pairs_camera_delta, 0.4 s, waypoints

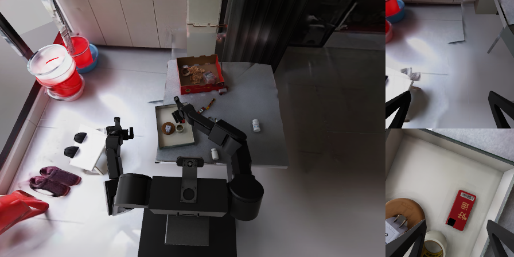R -74 -81 1380, -25 10 96, 85 -46 27, 75. L -407 -1 1302, 0 -40 92, 100 4 2, 99. Camera 1255, 1 -47 -88

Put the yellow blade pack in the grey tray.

R: position x=+103 y=-60 z=+32 rotation rx=+6.9 ry=+11.1 rz=+25.2 grip=-24 | L: position x=+0 y=+0 z=+0 rotation rx=+0.1 ry=+0.0 rz=+0.0 grip=-1
